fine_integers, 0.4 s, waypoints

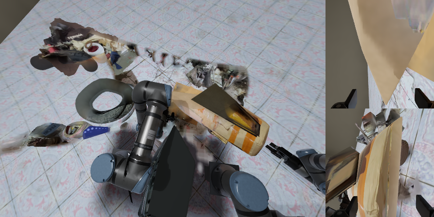R 238 -646 143, 69 67 -29, -5 -36 -93, 88. L 519 68 137, 96 -21 -20, -20 5 -98, 88. Camera 84 5 1017, 37 11 -92, 12 -99 -7
23761,-64619,14273,-18453,5443,-7001,8760,51926,6760,13746,-12292,15358,-12460,8760

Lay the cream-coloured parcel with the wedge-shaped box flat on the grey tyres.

28758,-59721,12389,-18443,5445,-6866,8760,58837,5406,12552,-12277,15331,-12472,8760
